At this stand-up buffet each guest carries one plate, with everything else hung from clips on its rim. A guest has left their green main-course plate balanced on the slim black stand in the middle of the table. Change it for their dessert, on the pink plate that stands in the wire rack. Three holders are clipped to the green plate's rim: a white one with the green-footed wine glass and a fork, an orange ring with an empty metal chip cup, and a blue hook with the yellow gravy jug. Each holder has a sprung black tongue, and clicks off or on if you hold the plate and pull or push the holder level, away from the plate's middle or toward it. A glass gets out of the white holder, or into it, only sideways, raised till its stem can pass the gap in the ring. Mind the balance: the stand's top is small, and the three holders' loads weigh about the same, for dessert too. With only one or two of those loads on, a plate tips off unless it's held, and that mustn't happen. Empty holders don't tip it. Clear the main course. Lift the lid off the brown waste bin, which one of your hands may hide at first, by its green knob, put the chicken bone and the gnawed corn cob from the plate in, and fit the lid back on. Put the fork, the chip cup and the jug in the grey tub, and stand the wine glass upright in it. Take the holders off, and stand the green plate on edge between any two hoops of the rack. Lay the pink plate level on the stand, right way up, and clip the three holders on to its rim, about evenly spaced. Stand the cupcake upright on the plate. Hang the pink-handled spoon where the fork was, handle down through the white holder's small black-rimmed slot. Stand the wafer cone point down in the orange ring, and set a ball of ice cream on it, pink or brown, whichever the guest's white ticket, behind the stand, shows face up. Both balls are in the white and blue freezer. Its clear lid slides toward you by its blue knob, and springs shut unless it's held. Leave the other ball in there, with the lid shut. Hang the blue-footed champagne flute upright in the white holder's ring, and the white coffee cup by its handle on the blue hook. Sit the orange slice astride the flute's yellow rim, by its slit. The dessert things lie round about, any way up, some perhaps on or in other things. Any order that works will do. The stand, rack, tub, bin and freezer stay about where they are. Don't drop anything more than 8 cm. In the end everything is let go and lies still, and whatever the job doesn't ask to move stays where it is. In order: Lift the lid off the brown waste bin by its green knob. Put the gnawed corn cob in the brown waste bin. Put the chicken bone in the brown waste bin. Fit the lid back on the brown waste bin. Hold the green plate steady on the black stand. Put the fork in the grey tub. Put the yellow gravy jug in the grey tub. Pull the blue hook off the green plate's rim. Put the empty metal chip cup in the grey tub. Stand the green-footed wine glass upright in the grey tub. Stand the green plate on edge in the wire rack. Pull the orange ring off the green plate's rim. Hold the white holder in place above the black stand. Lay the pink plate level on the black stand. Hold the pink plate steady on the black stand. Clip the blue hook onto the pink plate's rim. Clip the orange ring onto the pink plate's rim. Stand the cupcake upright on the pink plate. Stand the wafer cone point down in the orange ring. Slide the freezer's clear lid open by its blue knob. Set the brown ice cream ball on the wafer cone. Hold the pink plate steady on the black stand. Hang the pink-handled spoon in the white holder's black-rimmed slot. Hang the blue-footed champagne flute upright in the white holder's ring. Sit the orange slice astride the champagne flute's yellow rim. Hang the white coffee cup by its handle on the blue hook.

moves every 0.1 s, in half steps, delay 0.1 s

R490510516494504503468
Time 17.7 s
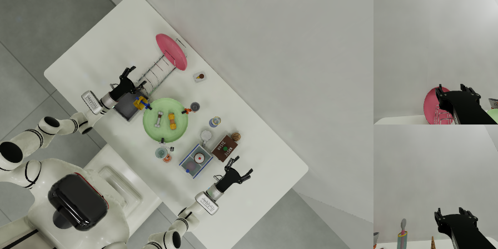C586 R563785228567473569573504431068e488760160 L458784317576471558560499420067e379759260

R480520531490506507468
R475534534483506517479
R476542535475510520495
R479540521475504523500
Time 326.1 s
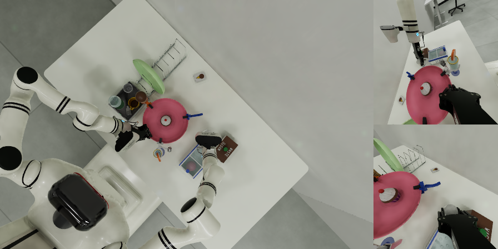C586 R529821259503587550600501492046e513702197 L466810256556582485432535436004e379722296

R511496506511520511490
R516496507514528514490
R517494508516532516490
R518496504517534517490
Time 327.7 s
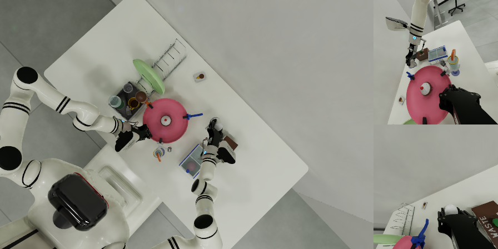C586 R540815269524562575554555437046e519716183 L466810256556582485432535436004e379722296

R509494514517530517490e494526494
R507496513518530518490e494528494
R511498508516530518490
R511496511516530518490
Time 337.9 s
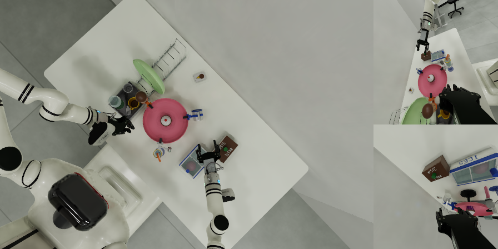C586 R526793248495556582406525477059e522714138 L450786262556581485432536436014e363693299

hold
hold
hold
hold
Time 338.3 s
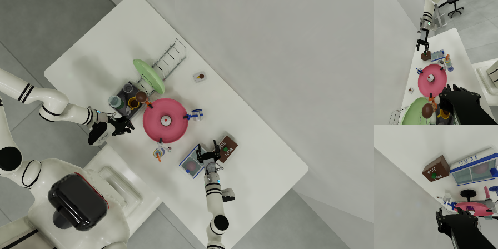C586 R526793248495556582406525477059e522714138 L450786262556581485432536436014e363693299

hold
hold
hold
hold
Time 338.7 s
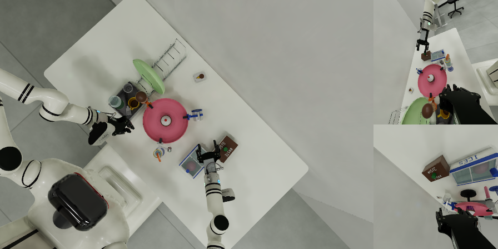C586 R526793248495556582406525477059e522714138 L450786262556581485432536436014e363693299

done
